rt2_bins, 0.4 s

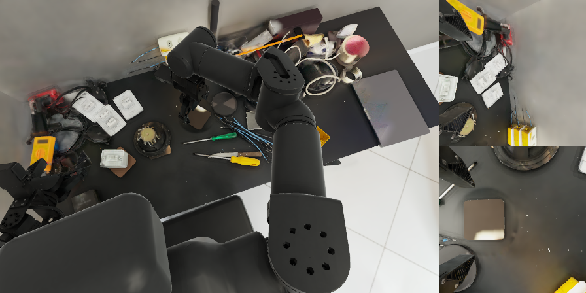R 477 -172 49, 1 1 -100, 63 -78 0, 108. L 378 225 243, 83 -11 -55, -14 -99 0, 108. Camera 105 -143 887, 24 -8 -97, -31 -95 0

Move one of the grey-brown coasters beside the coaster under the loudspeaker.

0 127 129 125 129 128 128 0 128 128 128 128 128 128 0
